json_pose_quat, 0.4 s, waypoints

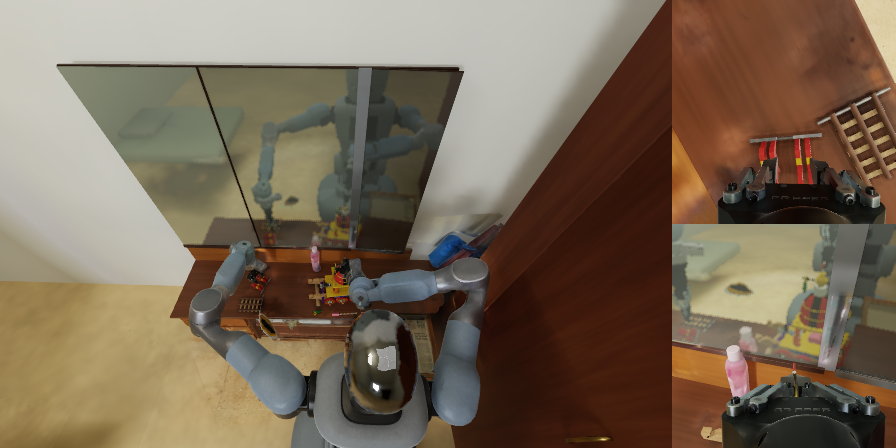R 561 60 316, 81 20 -55, 25 -97 1, 4. L 562 501 95, 10 1 -99, -88 46 -9, 36. Camera -124 76 1340, 66 2 -75, 3 -100 0
{"right": {"position": [0.561, 0.060, 0.316], "rotation": [0.056, -0.873, -0.111, -0.472], "gripper": 0.004}, "left": {"position": [0.562, 0.501, 0.095], "rotation": [0.047, -0.517, 0.855, -0.024], "gripper": 0.036}}

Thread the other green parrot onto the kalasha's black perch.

{"right": {"position": [0.562, 0.060, 0.316], "rotation": [0.058, -0.874, -0.107, -0.470], "gripper": 0.000}, "left": {"position": [0.562, 0.525, 0.080], "rotation": [0.016, -0.572, 0.820, 0.005], "gripper": 0.035}}
